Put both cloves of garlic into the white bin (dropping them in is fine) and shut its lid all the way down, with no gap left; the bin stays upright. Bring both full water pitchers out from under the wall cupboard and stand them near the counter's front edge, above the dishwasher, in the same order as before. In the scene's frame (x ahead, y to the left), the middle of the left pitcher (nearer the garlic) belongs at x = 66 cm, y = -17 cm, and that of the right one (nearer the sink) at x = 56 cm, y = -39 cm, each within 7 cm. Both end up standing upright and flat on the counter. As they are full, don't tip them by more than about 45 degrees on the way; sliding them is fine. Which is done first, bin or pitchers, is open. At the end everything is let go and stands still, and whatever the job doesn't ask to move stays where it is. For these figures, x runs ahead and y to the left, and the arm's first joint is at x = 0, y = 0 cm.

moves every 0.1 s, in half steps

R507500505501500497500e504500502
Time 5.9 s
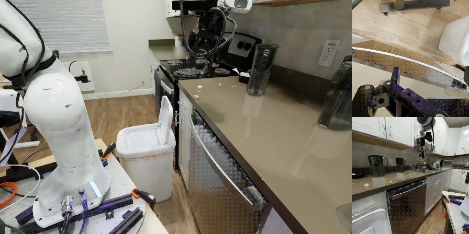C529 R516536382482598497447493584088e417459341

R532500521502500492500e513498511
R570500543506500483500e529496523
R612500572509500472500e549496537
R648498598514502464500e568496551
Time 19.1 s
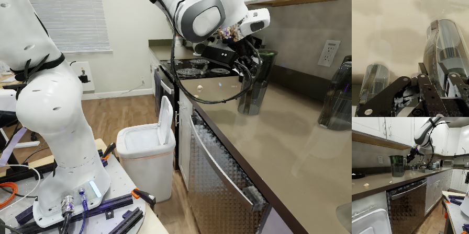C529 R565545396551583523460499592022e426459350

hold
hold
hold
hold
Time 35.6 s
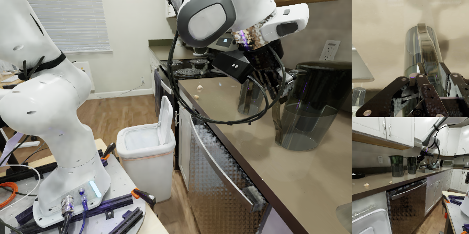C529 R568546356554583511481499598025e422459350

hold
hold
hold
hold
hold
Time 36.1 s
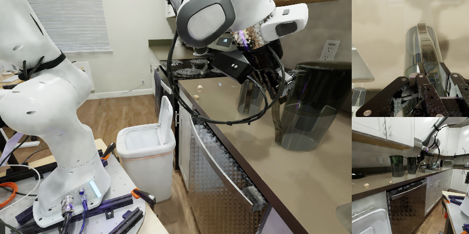C529 R568546355554583511481499598025e421459350

hold
hold
hold
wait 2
R503498501499498498529
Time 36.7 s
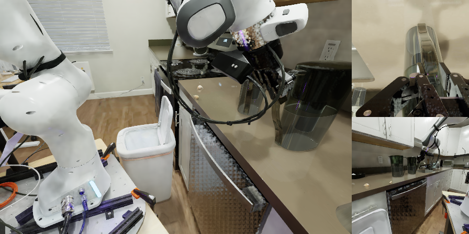C529 R568546355554583511481499598025e421459350

R503498501499498498529
R503498501499498498529
R499506503499498503521
R497512502500500504512
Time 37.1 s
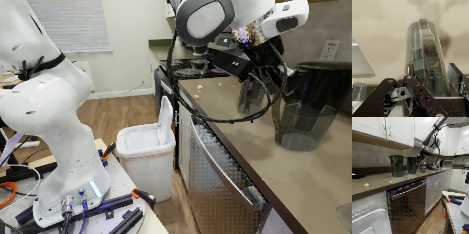C529 R568544355556582510481501598053e421459350

R497514502
R497514502
R496514505
R496514505
R496514505
R498514504
R497512502
R498512504
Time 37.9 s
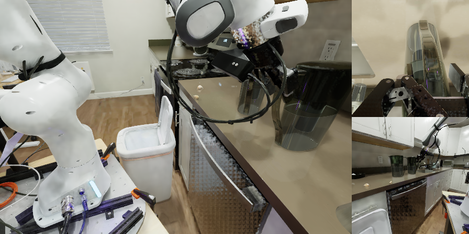C529 R568544355556582510481501598054e420459350

R474494499
R449478492
R427464500500496504500
R410454508501494506500
R408458536500486509500
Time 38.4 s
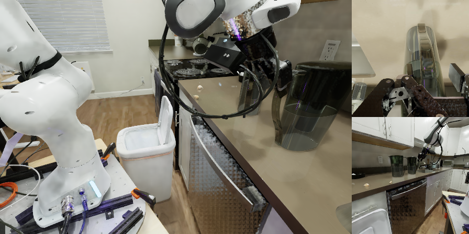C529 R561540355555583511479501598054e412459350

R414464558499478510500
R432478559499478510500
R441484570499474510500
R448488578498470513500
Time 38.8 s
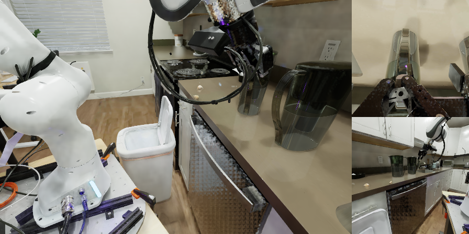C529 R552535363551585515469502595054e402462349

R446486588498468513500
R457486575499472510500
R458480577499472510500
R460478576500472512500
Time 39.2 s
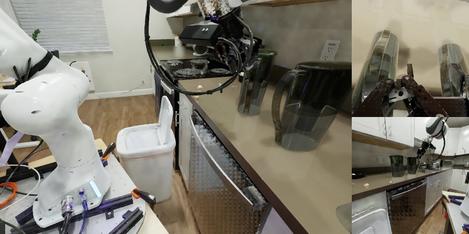C529 R545533373546587519457503590054e398463348

R461478577500472512500
R465478573500474512500
R474482556501478511500
R478484547501482511500
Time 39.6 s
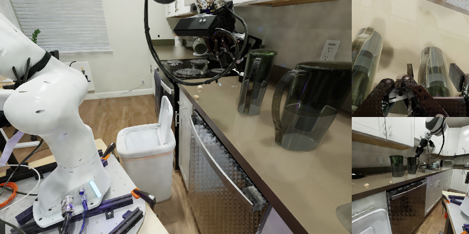C529 R541531382541589522447503585054e397463346

R483486542502484508500
R484488541502484508500
R483488539502486508500
R484488537502488508500
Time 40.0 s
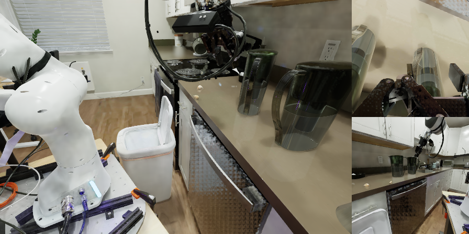C529 R539530385538590523443503582054e397463346

R486488536504488507500
R487488533504488507500
R487488533504488507500
R487490530504490507500
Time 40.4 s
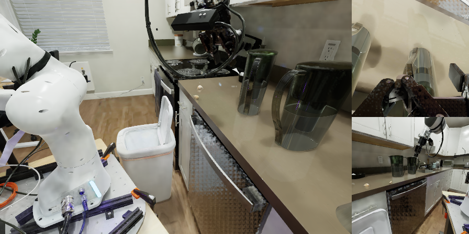C529 R538530388537590523440504580054e397463346

R490490527504492507500
R492492523504494507500
R493492520506494506500
R495492519506494506500
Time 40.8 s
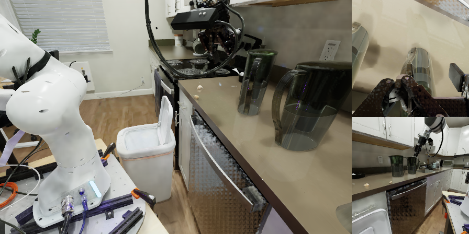C529 R537529389536590523439504579054e397463345

R494492517506494506500
R494492517506496506500
R494492517506496506500
R494492517506496506500
R494492517506496506500
R494492517506496506500
R496494516506496506500
R500496512505496504500
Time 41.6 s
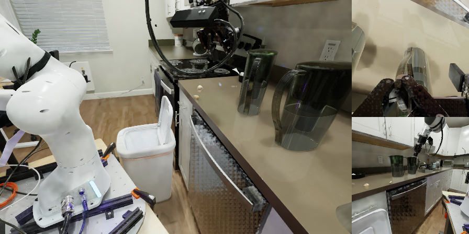C529 R536528390534591525438501579054e397463345

R503500505
R504502502
R504504502
R505504504
R505504504
R505504501
R505504501
R505504501
R505504501
R505504501
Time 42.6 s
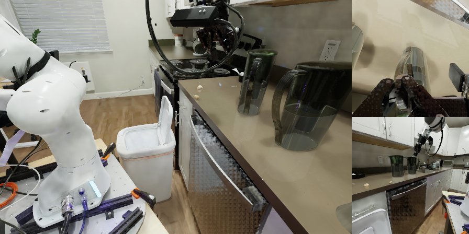C529 R536528391534591526438501578054e397463345

R505502501
R504502502
R504500502
hold
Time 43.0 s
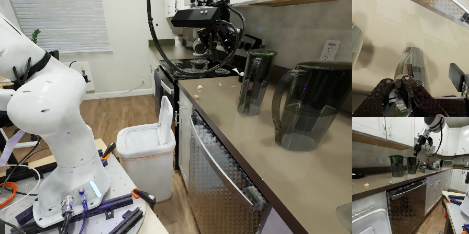C529 R536528391533591526438500578054e398463345

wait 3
R499502507e507498501
R505510525499502507500e523492501
R510522554501506513500e552486503
R516538585498510522500e583478508
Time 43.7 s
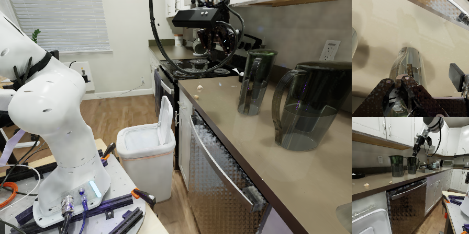C529 R536530395530591527437497578054e402462345

R521554614495514528500e615476520
R524572638490516531500e640476536
R522588656485518534500e657484553
R517602667480520534500e663494573
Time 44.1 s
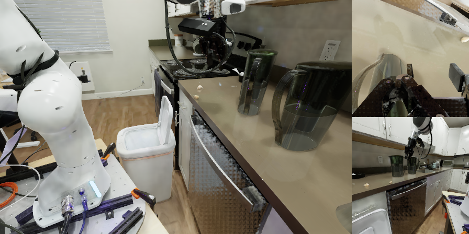C529 R536540417516596524443489581054e418459349

R507612671477522532500e660508591
R497620669474524526500e649522604
R488620661472524520500e631532612
R478614648471522514500e609540611
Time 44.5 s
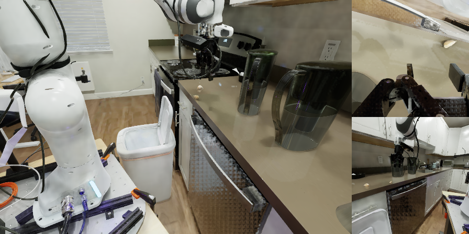C529 R532558442503599512452491587054e438461362

R475600627474520510500e583544602
R481580596478518506500e561540587
R493552561482514501500e539530561
R508522526489510497500e522518534
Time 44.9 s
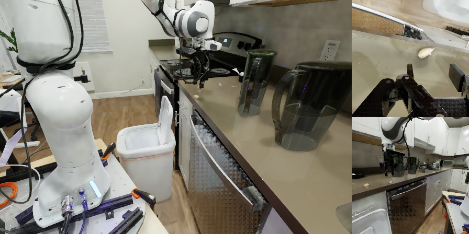C529 R527572458498600503457497590054e448466375

R515502505493508495500
R515490494495506496500
R509488492495506496500
R506490494495504496500
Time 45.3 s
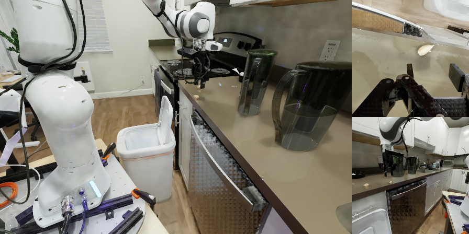C529 R528572459498600502458498591054e449467376

R503494494495504496500
R503494494495504496500
R503496494495504496500
R504496495495504496500
R504494495495504496500
R504494495495504496500
R504496495497504495500
R504496495497504495500
R504496495497504495500
R504496495497504495500
R504496495497504495500
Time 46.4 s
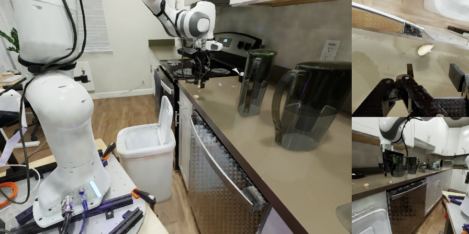C529 R528572459498600501459498591054e449467376

R501500495495514496500
R500504496498524497500
R496508498498536497500
R494514497499544498500
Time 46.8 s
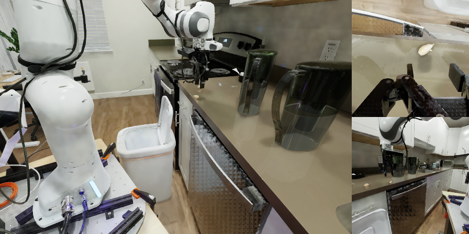C529 R528572458499600500470499595054e449467377

R493518495499548498500
R493522495499552498500
R493524495499552498500
R491524496501554497500
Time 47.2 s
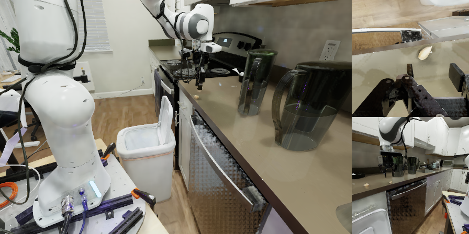C529 R527574458498600499495501600054e449468377

R491524496501554497500
R492522498501554495500
R492524498501554495500
R493524499502554496500
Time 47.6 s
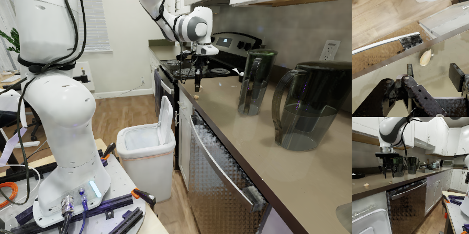C529 R526577458498600498523502597054e449468378

R492530498502554496500
R494534497502554496500
R495538499502540496500
R496536500504524495500
